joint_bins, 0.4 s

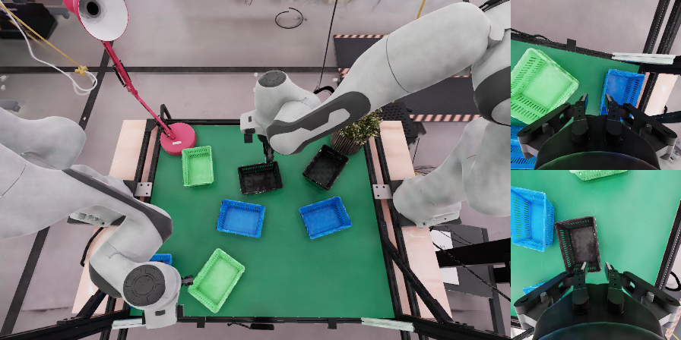R joints -18 18 -3 -126 13 141 -75, 150 -19 123, -13 0 -99, 99 4 -13, 36. L joints -15 2 -24 -153 -11 148 3, -271 270 107, -1 16 -99, -16 97 16, 36. Camera -256 13 922, 40 1 -92, 0 -100 -1

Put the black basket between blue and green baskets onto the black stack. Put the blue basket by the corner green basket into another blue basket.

123 135 131 138 128 122 121 106 128 128 129 127 128 125 136 107
